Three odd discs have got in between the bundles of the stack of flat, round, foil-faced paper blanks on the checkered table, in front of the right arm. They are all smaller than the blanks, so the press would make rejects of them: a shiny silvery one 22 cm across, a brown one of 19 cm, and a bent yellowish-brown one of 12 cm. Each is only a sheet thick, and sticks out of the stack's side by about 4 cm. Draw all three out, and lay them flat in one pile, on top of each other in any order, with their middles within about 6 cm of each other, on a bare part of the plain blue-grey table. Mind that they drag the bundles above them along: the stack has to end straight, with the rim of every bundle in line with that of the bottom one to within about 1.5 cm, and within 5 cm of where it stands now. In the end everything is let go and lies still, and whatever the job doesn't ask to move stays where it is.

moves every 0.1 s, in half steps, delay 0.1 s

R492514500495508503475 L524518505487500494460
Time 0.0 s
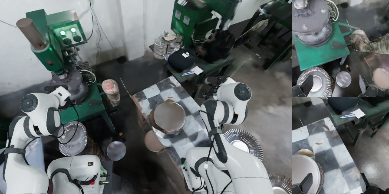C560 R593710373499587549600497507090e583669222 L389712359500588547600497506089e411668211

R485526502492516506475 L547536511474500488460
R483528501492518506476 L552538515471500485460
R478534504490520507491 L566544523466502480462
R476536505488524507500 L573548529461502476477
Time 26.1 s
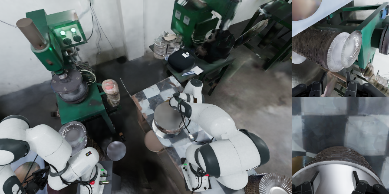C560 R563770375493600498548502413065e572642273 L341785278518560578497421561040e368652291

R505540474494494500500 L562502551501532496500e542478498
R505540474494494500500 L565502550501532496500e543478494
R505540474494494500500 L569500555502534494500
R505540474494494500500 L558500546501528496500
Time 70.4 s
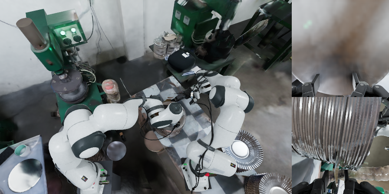C560 R548778398410511458499403477034e610681349 L536770344500600510599501486065e437650298

L512540493
L512540493
L512540493
R499502502500500500466 L509544490
R501502502500500500466 L505546489
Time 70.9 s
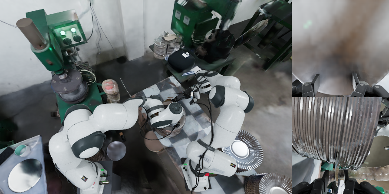C560 R549778398410511458499403477033e609681349 L536770344500600510599501486065e437650298

R503502505500500500467 L504548487
R502500507500500500483 L500550485
R508504531502502501500 L500550485
R515504556502504501500 L500550485
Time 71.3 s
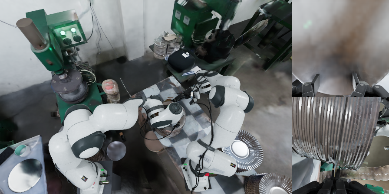C560 R548777398410511458499403478004e609681349 L536771344501600510599501486065e437650298

R521504585502506501500 L500550485
R528504612499508502496 L500550485
R530508619499510502497 L500550485
R530512621498508501497 L500550485
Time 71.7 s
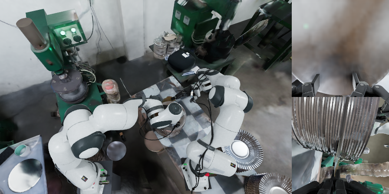C560 R550776406409511460499403476004e610684351 L536771344501599510599500486065e437650297

R530512619495508503497 L499550483
R529514617495508503497 L499550483
R522508596496506501497 L499550483
R519502572 L497550482
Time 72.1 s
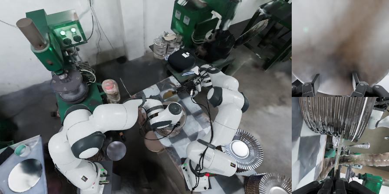C560 R554776420408511463499403475004e611692354 L537770345502599511599500486065e437650297

R510482536493500502497 L497520489
R504464514493500502497 L496492493
R499456502493500502497 L495468496
R501438498494500500497 L480454496491500489500
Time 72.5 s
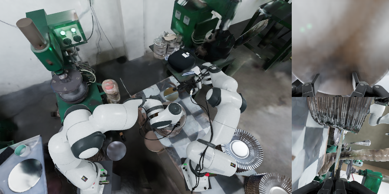C560 R555775425407511465499403474004e612697356 L537770345502599511599500486064e436649297

R501418496492500500497 L467442499485500473500
R502406486492500500497 L451442503484502462500
R501400475492500500497 L436450504486502456500
R497412453492500500497 L438462499488500455500
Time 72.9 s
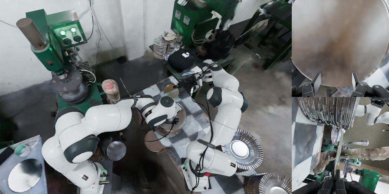C560 R554766426407511464499404473004e611692354 L535763345516599502598485488064e431646292

R492424435490502499497 L448472493491500454500
R487442417490504499497 L462478489493500452500
R483454408491504502497 L472484490493500452500
R482466403494506500497 L479486494495500453500
